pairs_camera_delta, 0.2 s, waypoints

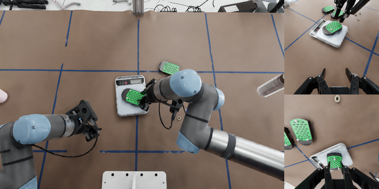R -4 13 739, -43 15 89, -35 88 -31, 37. L -203 124 729, 30 11 95, 57 78 -27, 71. Camera 786, 1 -33 -94

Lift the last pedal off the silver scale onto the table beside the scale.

R: position x=-24 y=-8 z=+7 rotation rx=-8.5 ry=+20.5 rz=-7.4 grip=+41 | L: position x=+0 y=+0 z=+0
